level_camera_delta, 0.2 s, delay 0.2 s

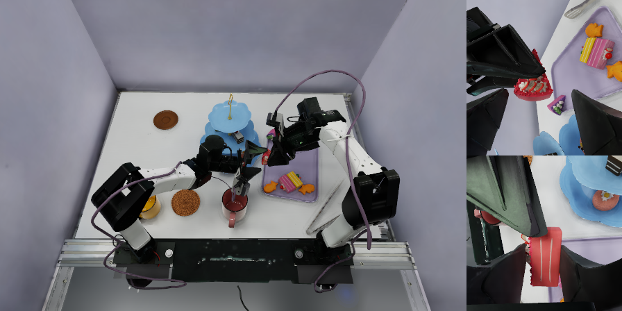R 141 746 440, -81 58 -3, 23 36 90, 40. L 109 748 430, 99 15 -3, -15 92 -36, 87. Camera 933, 2 86 52, 100 -2 0

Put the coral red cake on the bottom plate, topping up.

R500500500500500500460 L506494507500499498499
